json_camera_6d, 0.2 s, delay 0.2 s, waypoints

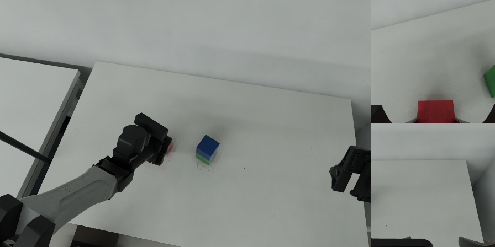R 369 117 532, 15 -36 92, 98 17 -9, 74. L -84 73 777, 45 -34 82, 83 51 -25, 45. Camera 767, -1 -43 -90
{"right": {"position": [0.369, 0.117, 0.532], "rotation": [0.123, -0.918, -0.378, 0.982, 0.168, -0.090], "gripper": 0.074}, "left": {"position": [-0.084, 0.073, 0.777], "rotation": [0.332, -0.793, -0.511, 0.826, 0.506, -0.248], "gripper": 0.045}}

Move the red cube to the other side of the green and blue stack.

{"right": {"position": [0.369, 0.117, 0.532], "rotation": [0.121, -0.920, -0.372, 0.983, 0.162, -0.082], "gripper": 0.074}, "left": {"position": [-0.004, 0.119, 0.710], "rotation": [0.333, -0.795, -0.507, 0.832, 0.501, -0.239], "gripper": 0.000}}
